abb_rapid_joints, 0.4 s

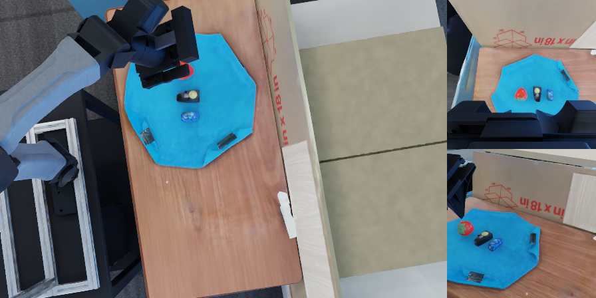R joints 38 85 66 -48 19 33, 263 164 91, 50 -3 -87, 1 -100 5, 56. Camera 347 -86 1052, 1 7 -100, 99 -16 0
MoveAbsJ [38.2,84.8,65.9,-48.0,19.5,32.8], vmax, fine, tool0;
g_MoveTo 56.0;

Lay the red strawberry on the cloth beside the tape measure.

MoveAbsJ [38.5,83.9,70.5,-50.8,19.6,33.4], vmax, fine, tool0;
g_MoveTo 55.4;
